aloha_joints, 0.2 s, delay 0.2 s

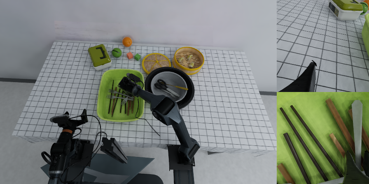R joints 48 127 -102 -18 59 89, 356 19 30, 24 -8 -97, -52 -86 -5, 17. L joints 3 1 2 0 23 -14, 172 308 117, 93 5 -37, 13 -97 19, 100. Camera -107 -42 908, 47 1 -88, 4 -100 1
[0.056, 0.010, 0.036, 0.006, 0.393, -0.237, 1.00, 0.836, 2.218, -1.782, -0.315, 1.037, 1.548, 0.17]

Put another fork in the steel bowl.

[0.056, 0.010, 0.036, 0.006, 0.393, -0.237, 1.00, 0.838, 2.153, -1.866, -0.300, 1.151, 1.511, 0.00]
